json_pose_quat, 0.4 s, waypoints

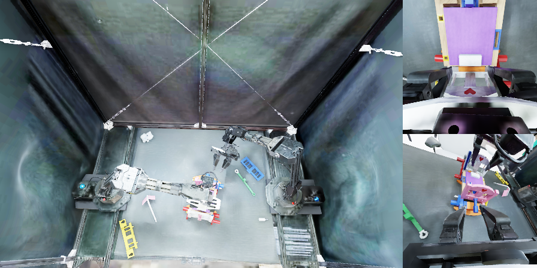R 106 -97 126, -81 34 -48, 15 91 38, 31. L -83 -16 129, 0 2 -100, -18 -98 -2, 61. Camera -262 9 1215, 47 -1 -88, 2 -100 2
{"right": {"position": [0.106, -0.097, 0.126], "rotation": [0.466, 0.023, -0.860, -0.209], "gripper": 0.031}, "left": {"position": [-0.083, -0.016, 0.129], "rotation": [0.008, -0.996, 0.093, 0.000], "gripper": 0.061}}

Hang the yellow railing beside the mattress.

{"right": {"position": [0.106, -0.096, 0.126], "rotation": [0.464, 0.021, -0.861, -0.208], "gripper": 0.032}, "left": {"position": [-0.083, -0.018, 0.135], "rotation": [0.003, -0.996, 0.090, 0.001], "gripper": 0.062}}
